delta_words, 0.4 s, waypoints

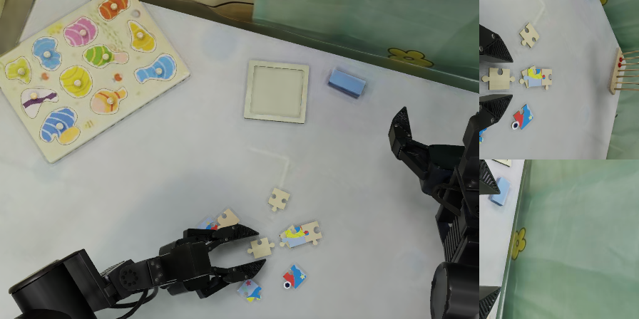R 300 876 245, 7 59 80, 100 0 -9, 103. L 23 1004 40, 79 57 21, 26 0 -97, 40. Camera 1033, 0 98 19, 100 0 0

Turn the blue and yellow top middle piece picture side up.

L right 1 down 7 near 1 tipaway 0 close 1
